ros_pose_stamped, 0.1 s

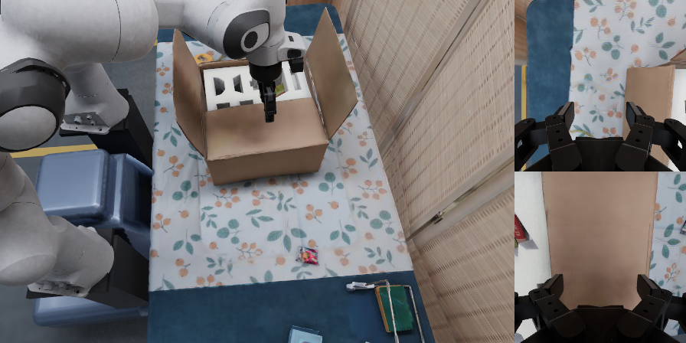R 510 51 235, 3 -20 -98, 6 -98 20, 85. L 577 392 297, 12 17 -98, 8 -98 -16, 59. Camera 440 -503 971, 4 45 -89, 100 -8 0
right_pose: {position: {x: 0.5105, y: 0.0505, z: 0.2352}, orientation: {x: 0.994, y: 0.032, z: 0.013, w: 0.099}}
right_gripper: {position: 0.0850}
left_pose: {position: {x: 0.5768, y: 0.3921, z: 0.2969}, orientation: {x: -0.994, y: -0.033, z: -0.064, w: 0.084}}
left_gripper: {position: 0.0595}

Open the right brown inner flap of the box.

right_pose: {position: {x: 0.5217, y: 0.0657, z: 0.2192}, orientation: {x: 0.992, y: 0.033, z: 0.006, w: 0.121}}
left_pose: {position: {x: 0.5662, y: 0.3845, z: 0.3015}, orientation: {x: -0.995, y: -0.030, z: -0.066, w: 0.070}}
left_gripper: {position: 0.0600}
